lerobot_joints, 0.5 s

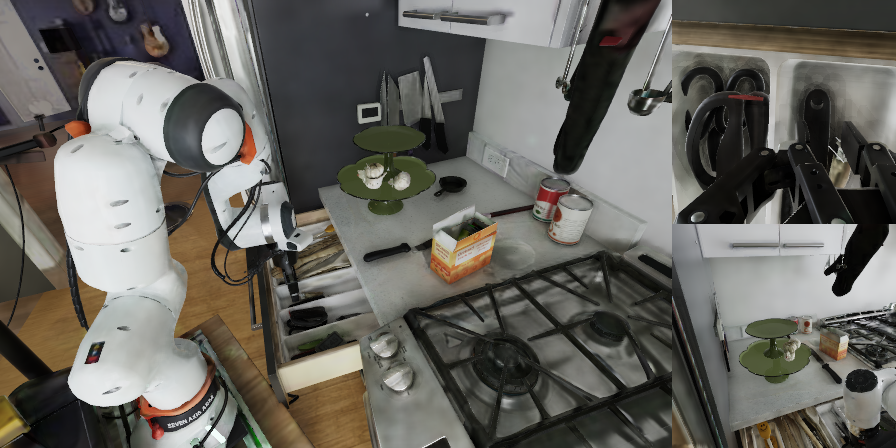R joints -33 15 56 -151 -38 145 79, 332 152 -106, -11 -19 -98, 37 90 -22, 30. Camera 60 -487 613, 47 66 -58, 77 -64 -10
{"j1.pos": -33.1, "j2.pos": 15.2, "j3.pos": 55.7, "j4.pos": -150.9, "j5.pos": -38.4, "j6.pos": 144.7, "j7.pos": 78.5, "grip.pos": 34}

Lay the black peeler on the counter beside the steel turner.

{"j1.pos": -33.0, "j2.pos": 16.8, "j3.pos": 54.5, "j4.pos": -151.1, "j5.pos": -39.8, "j6.pos": 145.6, "j7.pos": 78.5, "grip.pos": 34}
